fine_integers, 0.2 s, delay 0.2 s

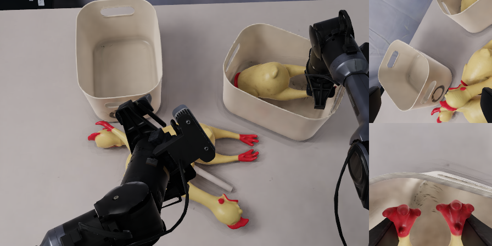R 453 -298 102, 14 -19 -97, -97 20 -17, 55. L 272 37 302, 77 -13 -62, -60 -48 -64, 99. Camera -20 16 971, 41 -2 -91, -5 -100 0
45294,-29779,10190,19491,-24207,3647,5465,27213,3730,30188,-21687,13707,-11448,9854

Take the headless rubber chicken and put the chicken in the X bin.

45182,-29772,10068,19456,-24125,3569,7692,27237,3736,30173,-21676,13720,-11446,9956
